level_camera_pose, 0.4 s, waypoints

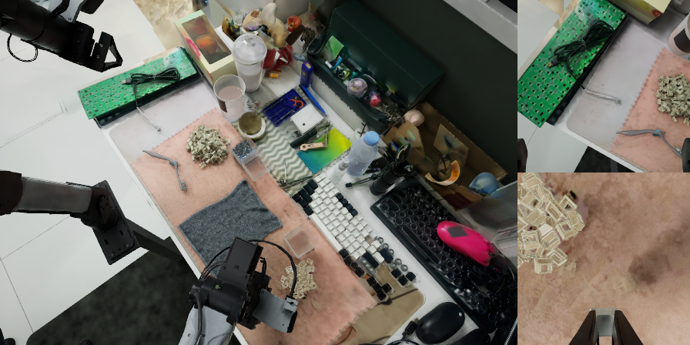R 10 733 -4, 38 93 -2, -33 11 -94, 12. L -322 477 445, 17 89 42, 92 1 -40, 98. Camera 785, 0 93 37, 100 0 0
R502683249538593498467511406012 L419619361517589542592501460098

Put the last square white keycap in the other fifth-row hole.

R509672253538592503478512403011
